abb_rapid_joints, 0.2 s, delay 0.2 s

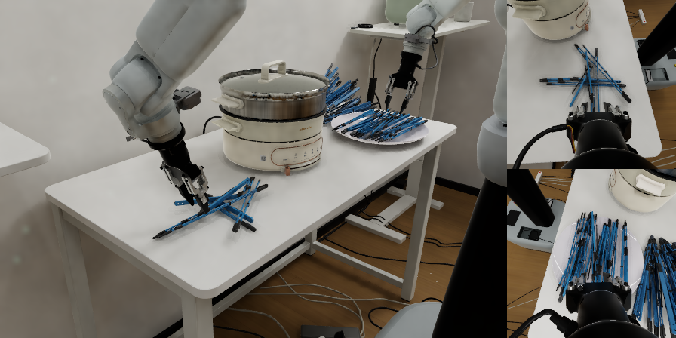R joints 44 38 -130 68 42 25 -40, 471 -418 64, 5 33 -94, 98 14 10, 44. L joints -34 -45 127 -57 -57 -28 47, 490 413 45, 0 -37 -93, -100 5 -2, 43. Camera -132 948 483, 61 -69 -40, -75 -66 0
T_ROB_R: MoveAbsJ [43.8,38.4,-130.4,67.9,41.6,24.8,-39.7], vmax, fine, tool0;
T_ROB_R: g_MoveTo 43.7;
T_ROB_L: MoveAbsJ [-34.1,-44.9,126.8,-56.9,-57.2,-27.7,47.1], vmax, fine, tool0;
T_ROB_L: g_MoveTo 43.1;

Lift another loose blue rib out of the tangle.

T_ROB_R: MoveAbsJ [46.0,37.8,-130.9,69.5,41.4,23.8,-40.7], vmax, fine, tool0;
T_ROB_R: g_MoveTo 44.0;
T_ROB_L: MoveAbsJ [-30.8,-45.6,123.2,-55.1,-56.2,-27.3,47.7], vmax, fine, tool0;
T_ROB_L: g_MoveTo 44.1;
